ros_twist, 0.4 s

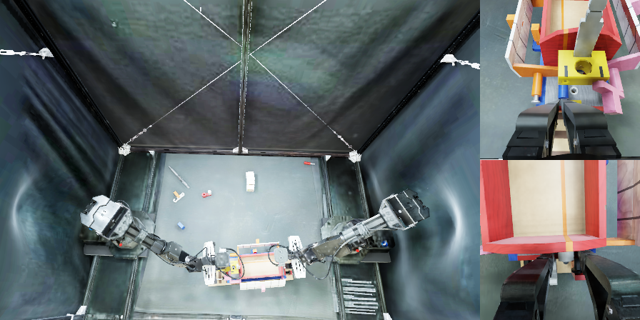R -97 -185 80, -4 43 -90, 100 8 -1, 25. L -116 44 82, 6 -67 -74, -99 -10 2, 0. Camera -229 15 1235, 45 -1 -89, 2 -100 2

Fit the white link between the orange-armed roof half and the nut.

right_twist: {linear: {x: 0.003, y: -0.026, z: 0.058}, angular: {x: 0.00, y: 0.00, z: -0.01}}
right_gripper: {position: 0.025}
left_twist: {linear: {x: -0.003, y: 0.055, z: 0.040}, angular: {x: -0.03, y: 0.00, z: -0.03}}
left_gripper: {position: 0.000}
